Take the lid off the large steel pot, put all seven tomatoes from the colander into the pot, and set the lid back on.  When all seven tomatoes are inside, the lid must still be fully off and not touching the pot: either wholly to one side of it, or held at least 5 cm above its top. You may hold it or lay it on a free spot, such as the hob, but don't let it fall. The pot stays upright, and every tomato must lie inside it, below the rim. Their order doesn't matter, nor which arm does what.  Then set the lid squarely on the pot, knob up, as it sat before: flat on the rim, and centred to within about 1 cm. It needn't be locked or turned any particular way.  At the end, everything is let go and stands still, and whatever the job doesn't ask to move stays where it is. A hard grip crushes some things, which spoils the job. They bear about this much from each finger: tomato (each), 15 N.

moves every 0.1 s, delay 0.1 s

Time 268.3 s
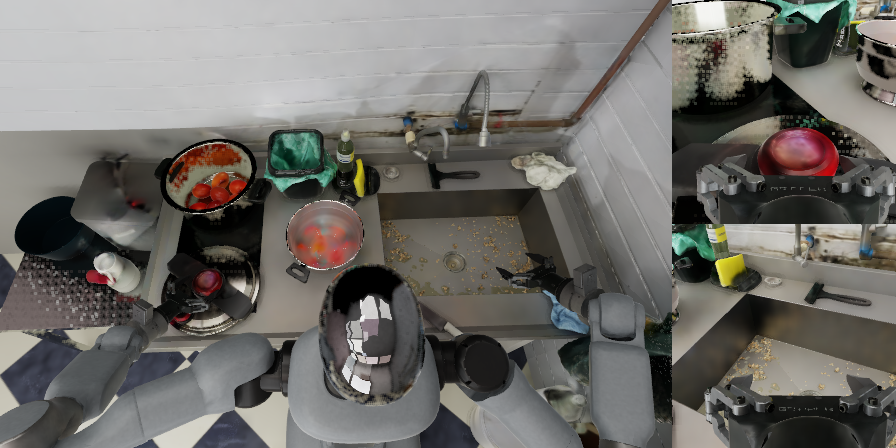C561 R618750361464560572591504542102e624711220 L398773356541550576588500453101e382663242

L504502506500500500460
L502500502500500500460
L500499501501500500460
L500500500500500500460
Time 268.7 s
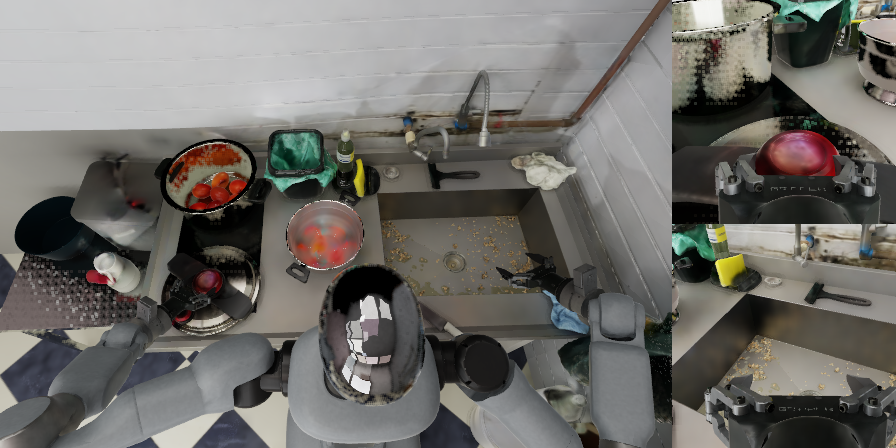C561 R618750361464560572591504542102e624711220 L399774358541550576588500453079e380664244

L500499501500500500460
L500500501500500500460
L500486500
L500472500
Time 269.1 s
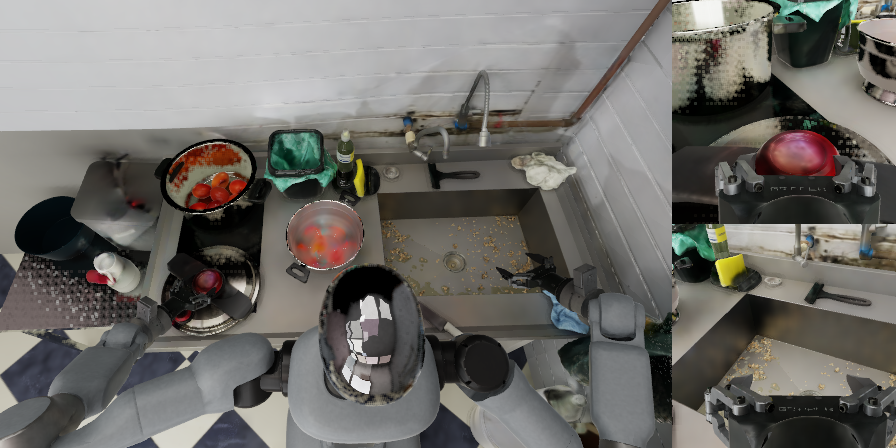C561 R618750361464560572591504542102e624711220 L399773357541551576588500453079e381664243

L500453503
L502443506
L502440505
L502440504
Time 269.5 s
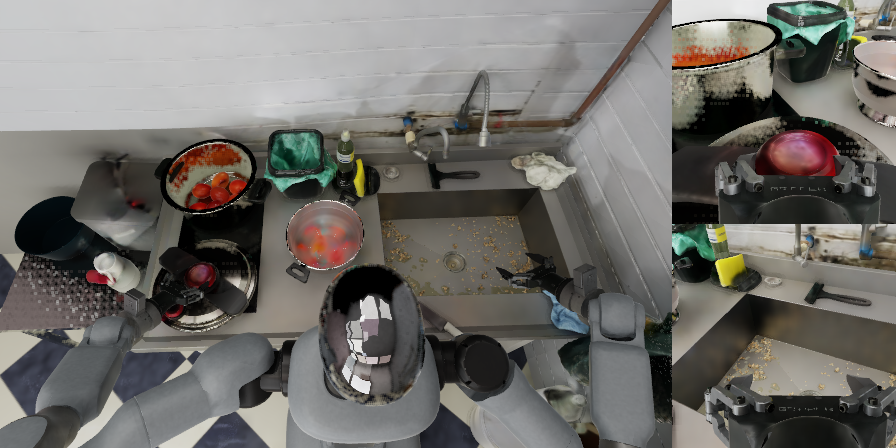C561 R618750361464560572591504542102e624711220 L399756357541551576588499453079e389657235

L501440505
L501441507
L500447521
L500453534
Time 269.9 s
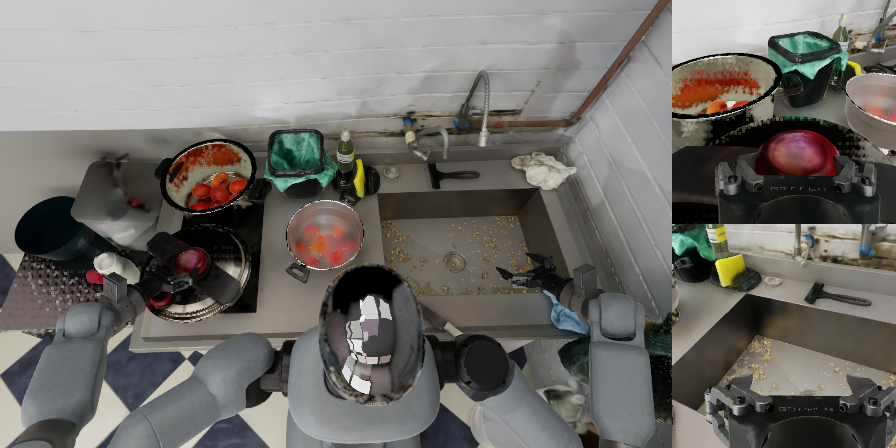C561 R618750361464560572591504542102e624711220 L399734359541551576588499453079e398651229

L499462537
L498470535
L497483521
L498489508
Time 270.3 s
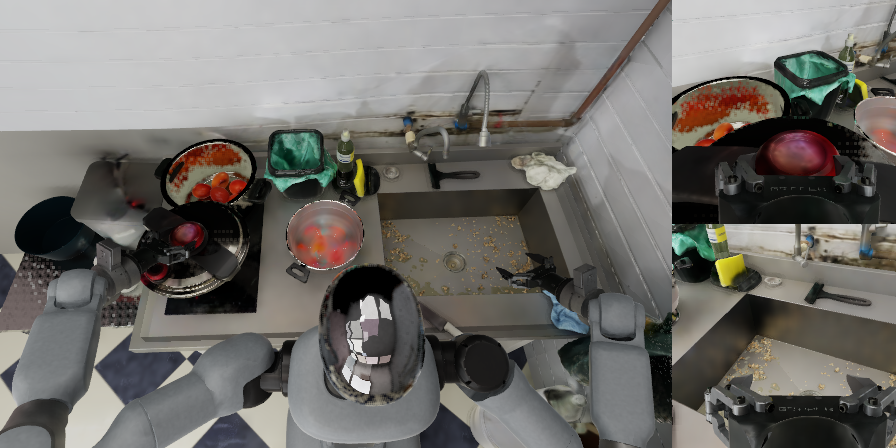C561 R618750361464560572591504542102e624711220 L400722371541551575588499453079e394650234

L498495502
L499495502
L499495502
L499494502
L499495502
L499496502
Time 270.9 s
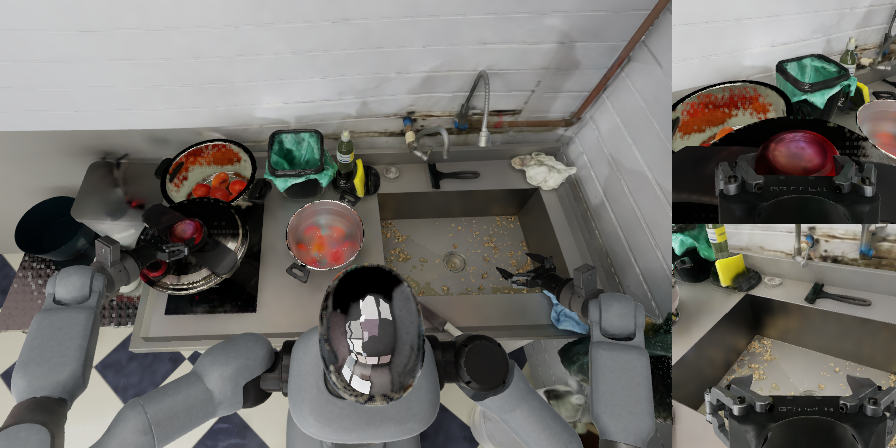C561 R618750361464560572591504542102e624711220 L399721372541551576588500453079e394651234

L500497501
L500498501
hold
hold
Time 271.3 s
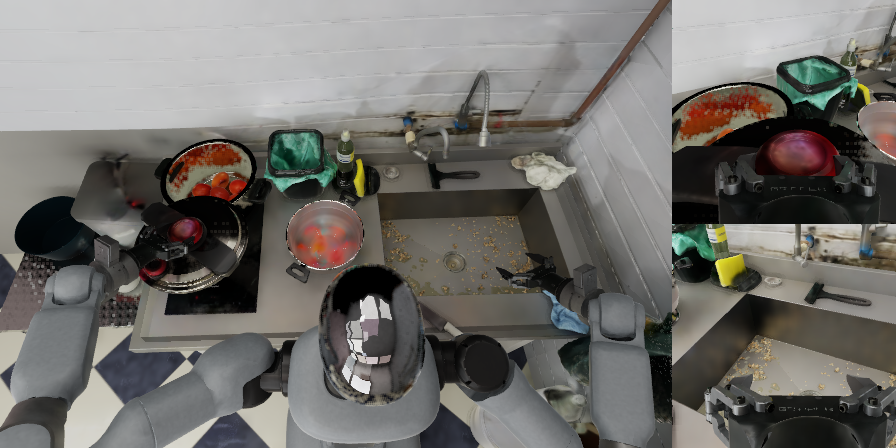C561 R618750361464560572591504542102e624711220 L399721373541550576588500453079e394650235

hold
L499499502e499499502
L496498507500500501490e498495508
L492498514499500503490e496490517
L489497522498501505490e494486526
L488496531498501505490e492484535
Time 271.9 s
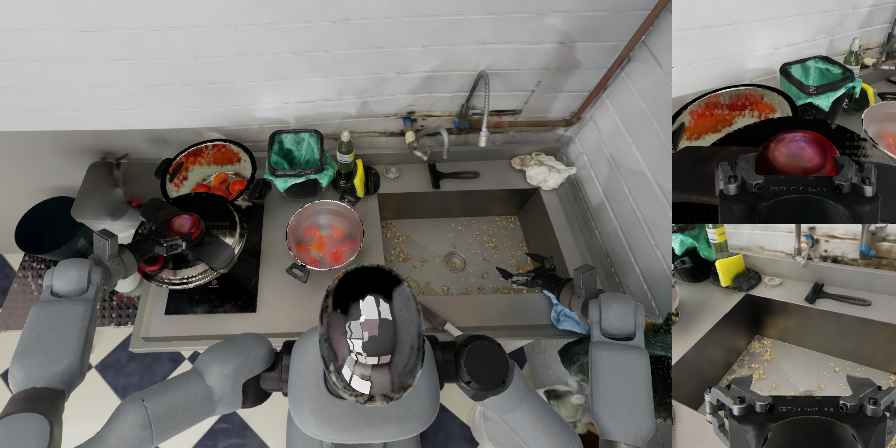C561 R618750361464560572591504542102e624711220 L397719377540552575588502452079e393648239

L488495538498500505490e491484541
L491497544498501505490e491486546
L494498549499502504490e490489551
L497500553e490494553
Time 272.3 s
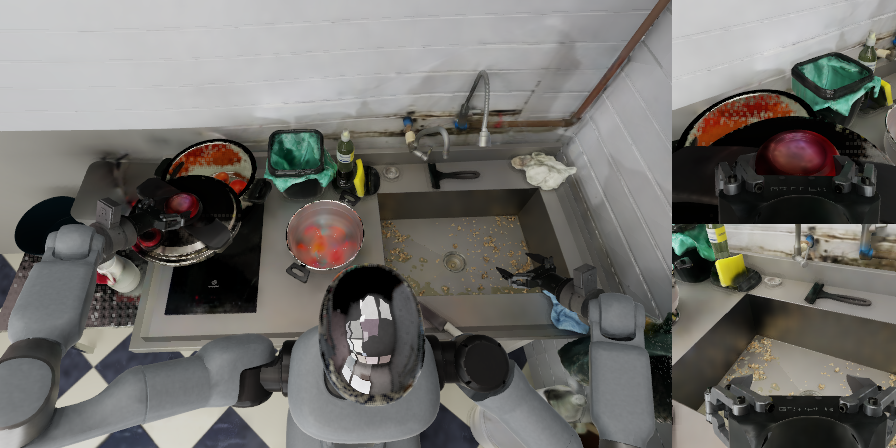C561 R618750361464560572591504542102e624711220 L394718393538556573586506450079e389642256

L500502555e490499553
L503505555501501500490e490505552
L504509553501501499490e491510550
L502511550501499497490e491514546
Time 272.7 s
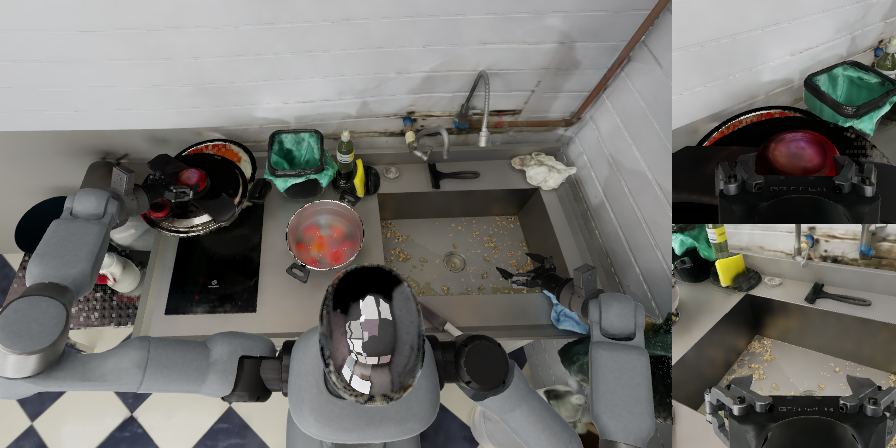C561 R618750361464560572591504542102e624711220 L396719415540556573585507448079e385642278

L502511545501498496490e492517540
L500512539501498496490e493518534
L498512533501497496490e494517528
L496510527501497497490e495515521
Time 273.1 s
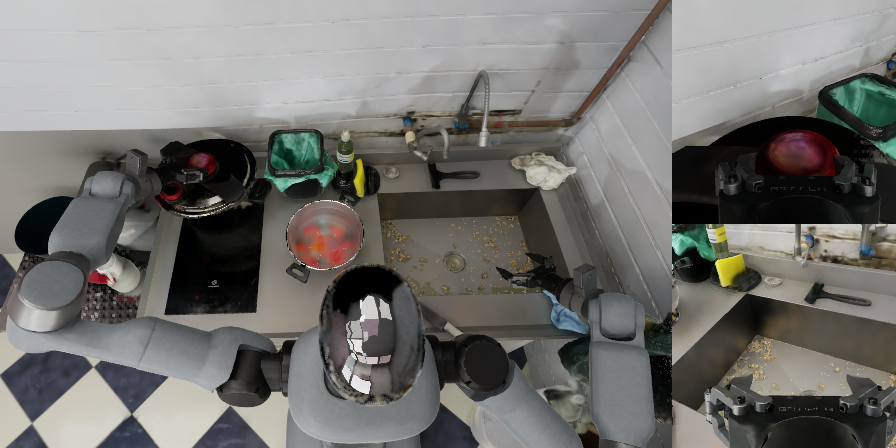C561 R618750361464560572591504542102e624711220 L398724432542552574587502450079e382649294

L496507519501498497490e496512515
L496504511e498507508
L497501505e499503502
L499499502
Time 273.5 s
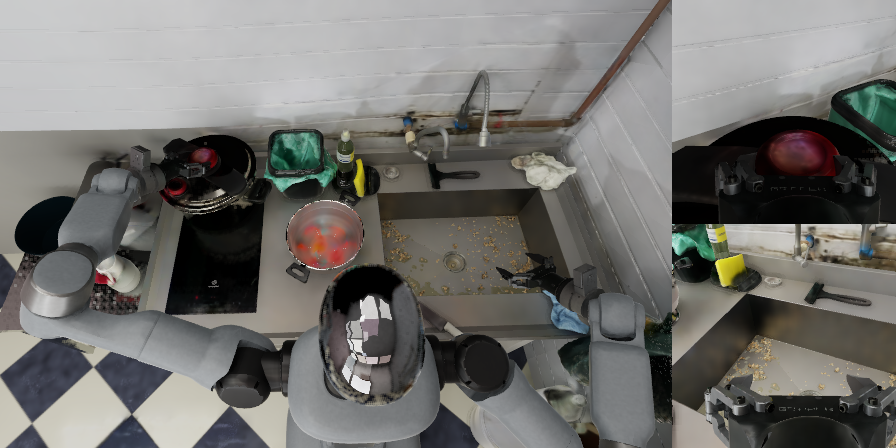C561 R618750361464560572591504542102e624711220 L397727439542550576588499452079e380653300

hold
hold
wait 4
L500504500
L500508500
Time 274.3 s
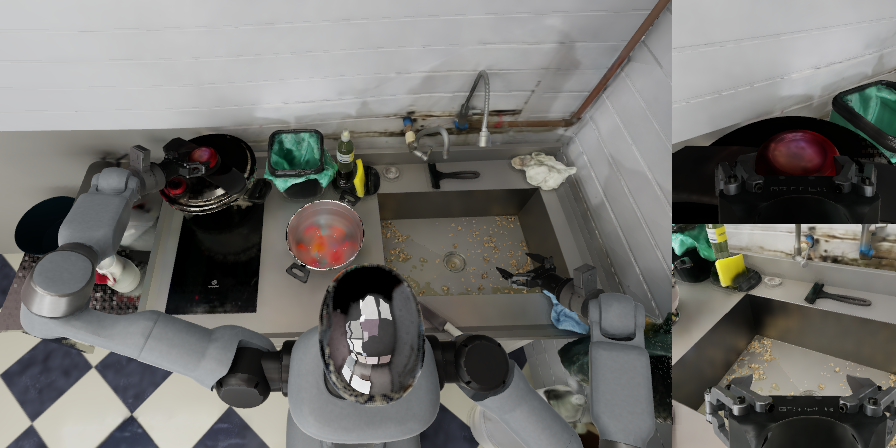C561 R618750361464560572591504542102e624711220 L397727439542550576588500452079e380653300

L500510500
L500510500
L501507500
L501505500
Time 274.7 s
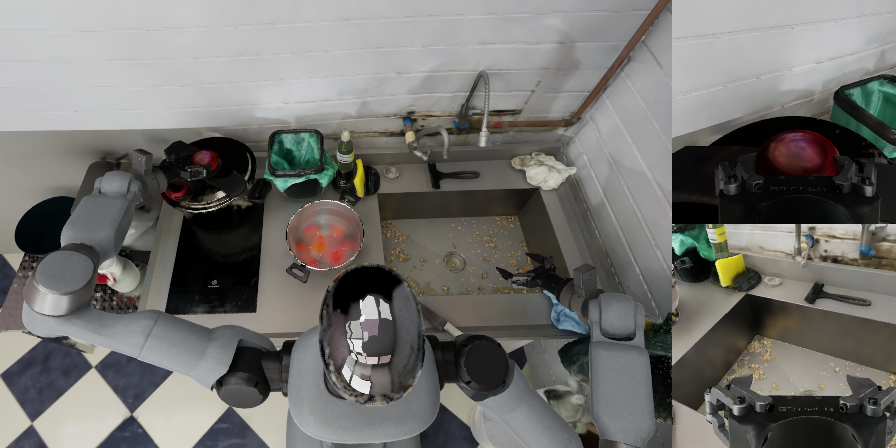C561 R618750361464560572591504542102e624711220 L396731439541550576588499452079e380655301

L501503500
L501503499
L501502499500500500524
L501502499500500500524
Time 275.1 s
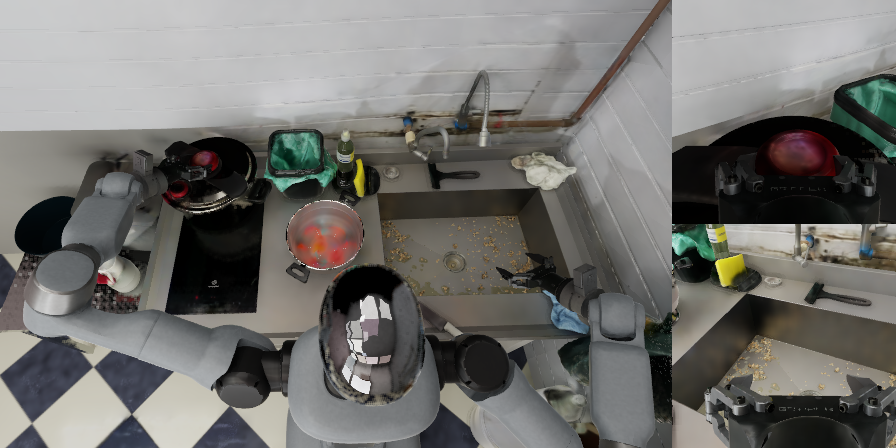C561 R618750361464560572591504542102e624711220 L397731440541550576588500452080e380655301

L501504498499500500521
L499510496498499501507
L499509496
L501505497
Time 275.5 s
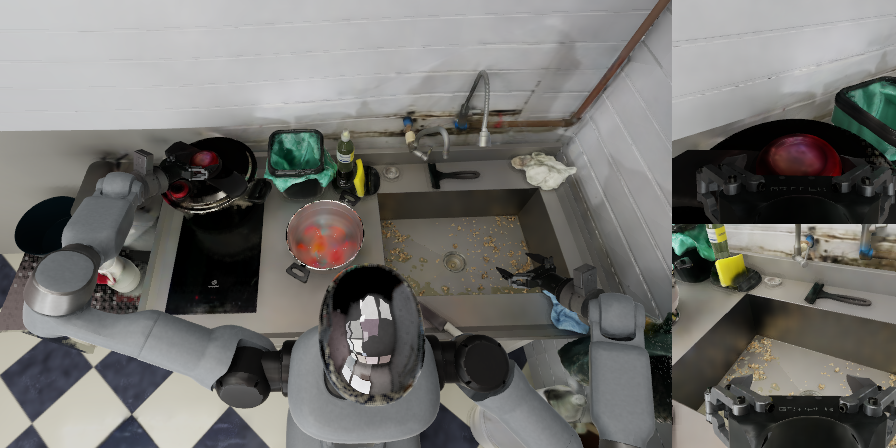C561 R618750361464560572591504542102e624711220 L397731440541549577588500453102e380655301

L500502499
L499502499
L496491493
L493479487
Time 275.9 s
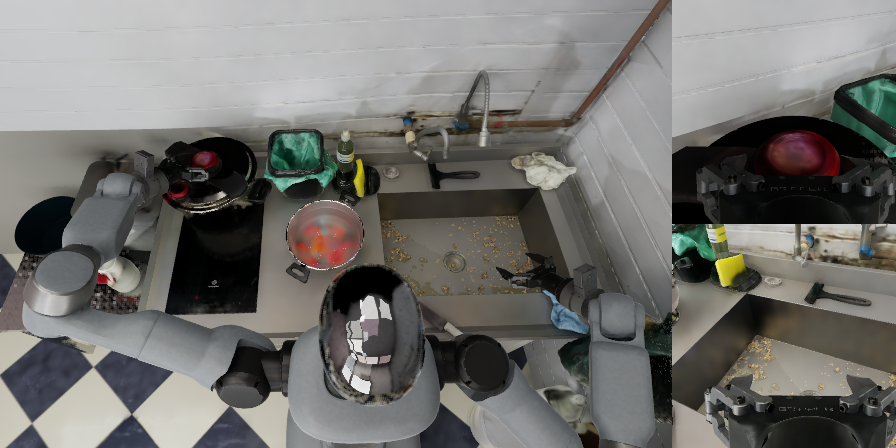C561 R618750361464560572591504542102e624711220 L397731439541550576588500453102e380654299

L488469478
L484468470
L481469466
L480470464
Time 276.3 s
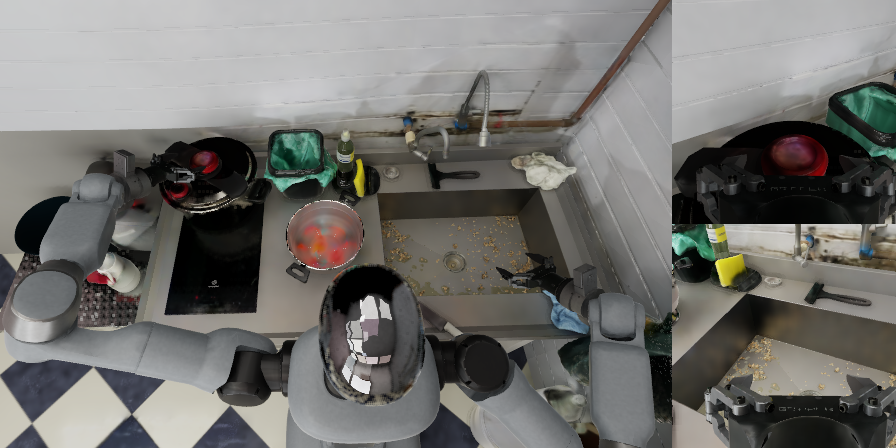C561 R618750361464560572591504542102e624711220 L391719429541550576588500453102e380651288

L482475468
L485478474
L493490485
L498497496
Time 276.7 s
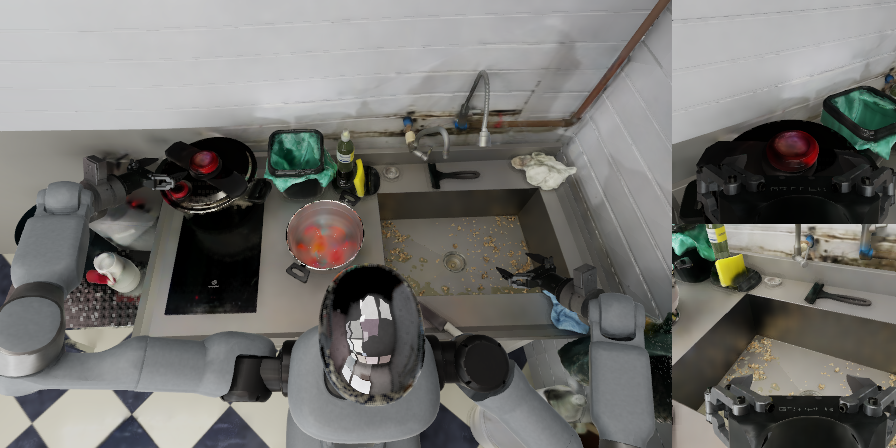C561 R618750361464560572591504542102e624711220 L385709417541550577588500453102e381647277

hold
hold
hold
hold
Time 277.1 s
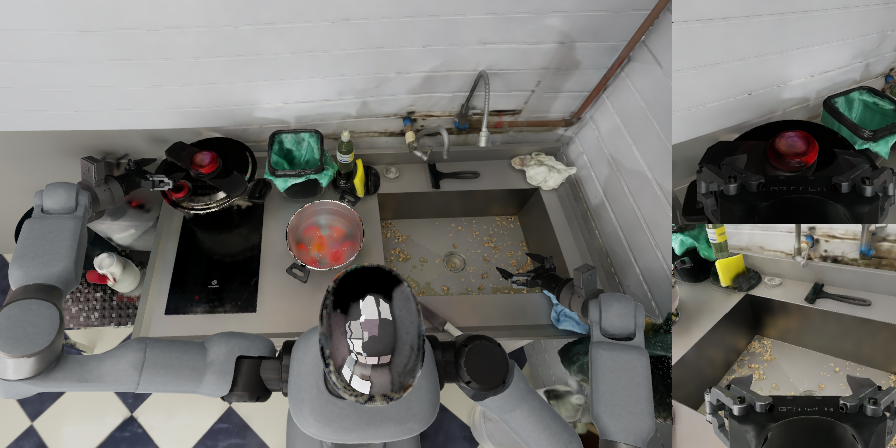C561 R618750361464560572591504542102e624711220 L384709416541550577588500453102e382646276

hold
hold
hold
hold
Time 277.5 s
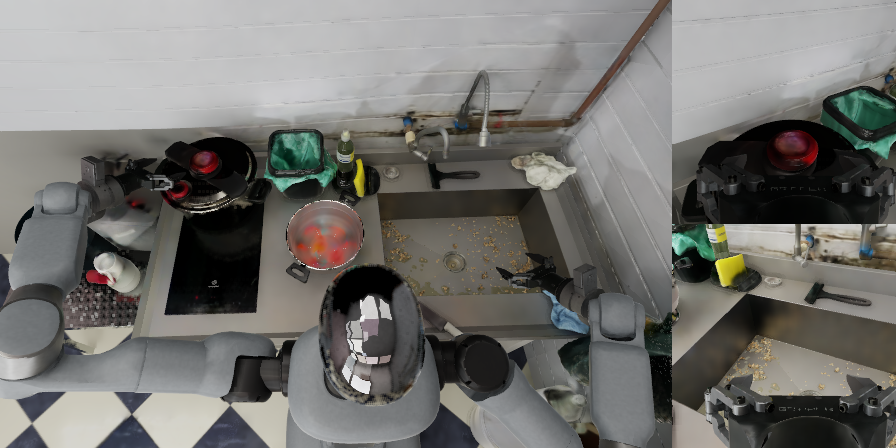C561 R618750361464560572591504542102e624711220 L385709416541550576588500453102e382646276

hold
hold
hold
hold
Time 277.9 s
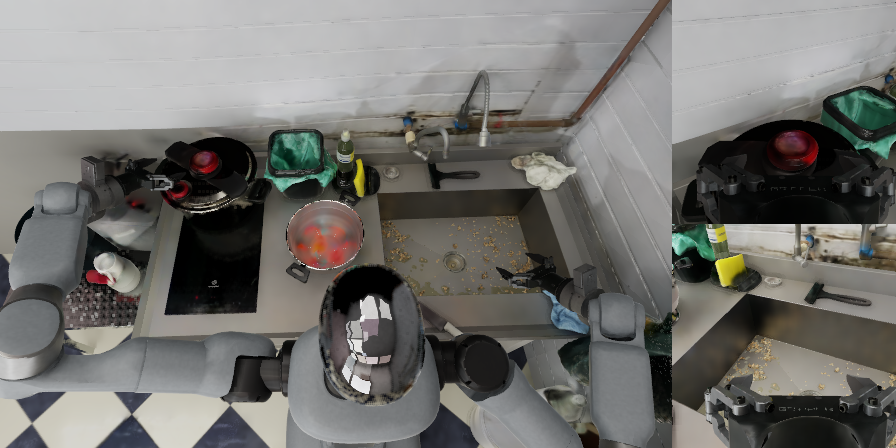C561 R618750361464560572591504542102e624711220 L385709416541550576588500453102e382646276

hold
hold
hold
hold
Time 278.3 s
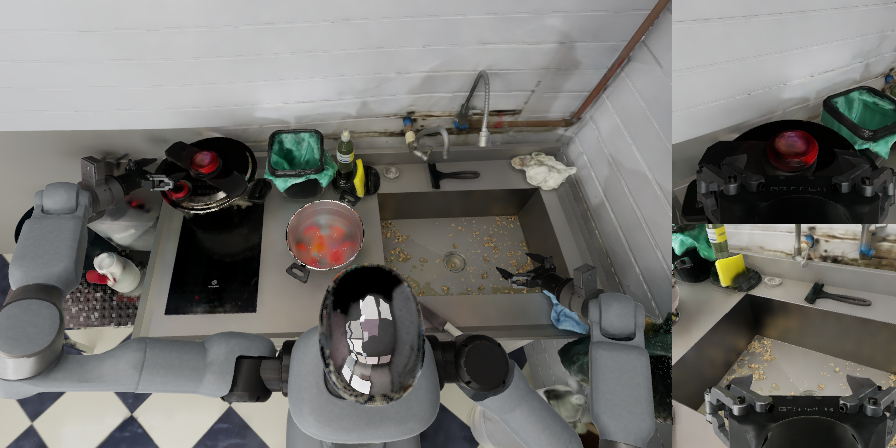C561 R618750361464560572591504542102e624711220 L385709416541550577588500453102e382646276

done
